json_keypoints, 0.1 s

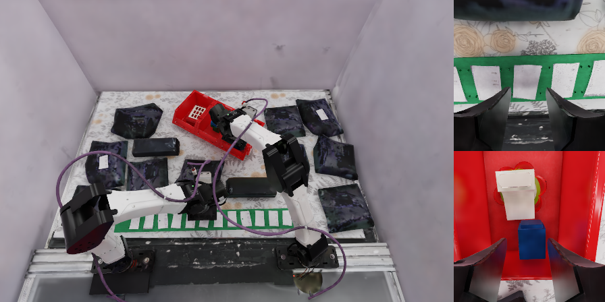R 441 -94 47, 46 -32 -83, -55 -84 2, 48. L 140 38 37, 29 -5 -95, 0 -100 5, 44. Camera -126 -34 912, 52 -1 -85, -2 -100 0
{"right": {"points": [385.1, -55.3, 146.1, 459.4, -65.2, 46.4, 422.1, -122.0, 47.5]}, "left": {"points": [105.1, 44.0, 151.1, 140.3, 6.3, 38.1, 140.4, 70.4, 35.0]}}

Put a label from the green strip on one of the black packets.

{"right": {"points": [383.8, -53.9, 183.9, 458.4, -64.3, 84.6, 421.4, -120.7, 85.6]}, "left": {"points": [105.0, 44.1, 151.0, 140.2, 6.5, 38.0, 140.3, 70.5, 34.9]}}
